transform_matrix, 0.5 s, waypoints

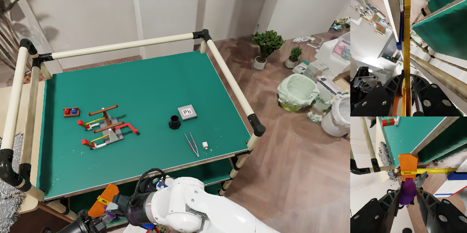R 369 141 84, 25 76 -61, -30 -53 -79, 35. L 399 151 14, 43 -90 -7, 74 40 -54, 15. Camera 183 14 767, 56 -15 -82, -24 -97 1
right matrix: 0.920 -0.304 0.248 0.369 -0.380 -0.534 0.755 0.141 -0.097 -0.789 -0.607 0.084; gripper: 0.035
left matrix: -0.516 0.741 0.430 0.399 -0.178 0.399 -0.900 0.151 -0.838 -0.541 -0.074 0.014; gripper: 0.015

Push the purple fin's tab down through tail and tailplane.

right matrix: 0.919 -0.302 0.253 0.374 -0.382 -0.531 0.756 0.142 -0.094 -0.792 -0.604 0.086; gripper: 0.000
left matrix: -0.516 0.741 0.430 0.399 -0.177 0.399 -0.900 0.150 -0.838 -0.541 -0.075 0.015; gripper: 0.000
